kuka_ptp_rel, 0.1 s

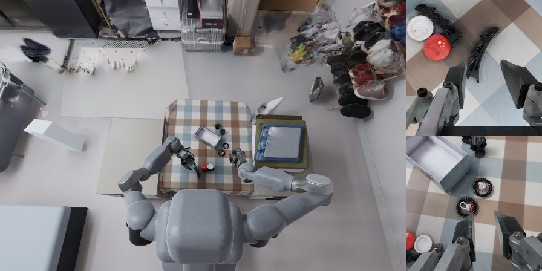R joints -2 27 -79 112 92 -5 40, 428 -207 182, 55 15 -82, 26 -97 0, 25. L joints 28 -64 29 -66 17 -20 75, 344 61 75, -34 -43 -84, -75 66 -3, 38. Camera 63 1 1528, 34 0 -94, 3 -100 1

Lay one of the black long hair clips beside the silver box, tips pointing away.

R: GRIP(24.0)
L: PTP_REL {A1 -0.75, A2 -0.71, A3 1.21, A4 0.68, A5 0.22, A6 -0.62, A7 -0.16}
L: GRIP(36.7)
